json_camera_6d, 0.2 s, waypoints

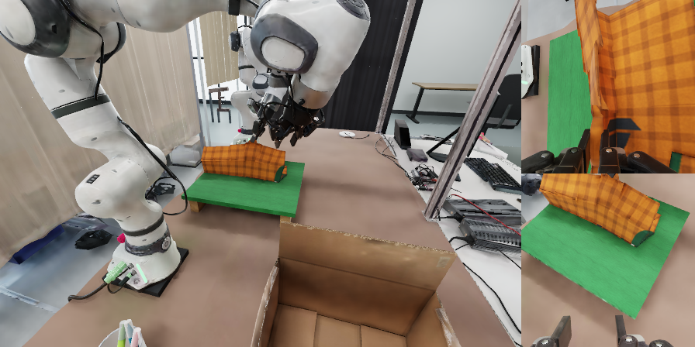R 70 -88 625, -18 46 87, 95 -15 27, 44. L -35 -162 1077, -42 91 3, 23 8 97, 12. Camera 649, 0 -87 -49
{"right": {"position": [0.070, -0.088, 0.625], "rotation": [-0.260, -0.875, 0.408, 0.949, -0.155, 0.273], "gripper": 0.044}, "left": {"position": [-0.035, -0.162, 1.077], "rotation": [-0.876, -0.415, 0.246, 0.234, 0.081, 0.969], "gripper": 0.012}}

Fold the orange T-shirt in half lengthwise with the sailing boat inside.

{"right": {"position": [0.072, -0.086, 0.666], "rotation": [-0.195, -0.859, 0.474, 0.970, -0.097, 0.223], "gripper": 0.044}, "left": {"position": [-0.035, -0.144, 1.115], "rotation": [-0.867, -0.420, 0.269, 0.236, 0.129, 0.963], "gripper": 0.000}}
